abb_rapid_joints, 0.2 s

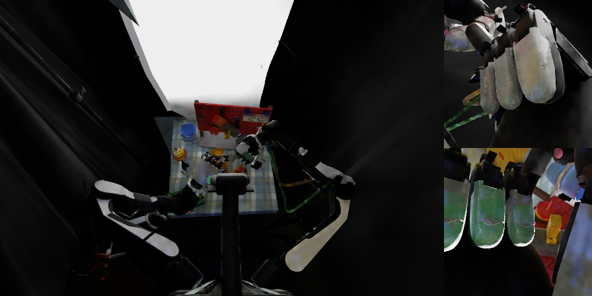R joints -1 -72 78 9 -65 11, 396 -17 177, -14 98 -13, -38 7 92, 19, tips 50 100 68, 59 63 77, 27 85 -5, 45 78 -12, 57 81 -32. L joints 51 -62 34 -1 -81 112, 377 29 195, 41 -73 -54, 37 -40 84, 41, tips 36 -107 74, 40 -43 81, 18 -76 6, 34 -76 -8, 48 -75 -21. Camera -30 3 1076, 47 2 -88, 1 -100 -1
T_ROB_R: MoveAbsJ [-1.0,-72.0,77.5,8.9,-65.3,11.4], vmax, fine, tool0;
T_ROB_R: g_MoveTo 19.1;
T_ROB_R: Set_thumb [49.6,100.1,67.6];
T_ROB_R: Set_index [58.6,63.0,77.3];
T_ROB_R: Set_middle [27.1,84.9,-4.5];
T_ROB_R: Set_ring [45.1,78.2,-12.1];
T_ROB_R: Set_little [56.7,80.5,-31.7];
T_ROB_L: MoveAbsJ [50.8,-62.1,34.4,-1.4,-81.5,111.6], vmax, fine, tool0;
T_ROB_L: g_MoveTo 41.1;
T_ROB_L: Set_thumb [36.2,-107.0,74.0];
T_ROB_L: Set_index [40.0,-43.0,81.2];
T_ROB_L: Set_middle [18.5,-76.1,5.6];
T_ROB_L: Set_ring [33.6,-75.6,-7.9];
T_ROB_L: Set_little [48.4,-75.3,-21.1];

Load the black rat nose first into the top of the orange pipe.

T_ROB_R: MoveAbsJ [-6.3,-67.2,76.5,18.1,-59.8,11.8], vmax, fine, tool0;
T_ROB_R: g_MoveTo 0.0;
T_ROB_R: Set_thumb [49.6,100.4,67.6];
T_ROB_R: Set_index [58.6,62.9,77.3];
T_ROB_L: MoveAbsJ [50.6,-62.8,34.5,-1.7,-81.7,111.9], vmax, fine, tool0;
T_ROB_L: g_MoveTo 47.3;
T_ROB_L: Set_thumb [36.2,-106.9,73.9];
T_ROB_L: Set_index [40.0,-43.1,81.1];
T_ROB_L: Set_middle [18.4,-76.0,5.5];
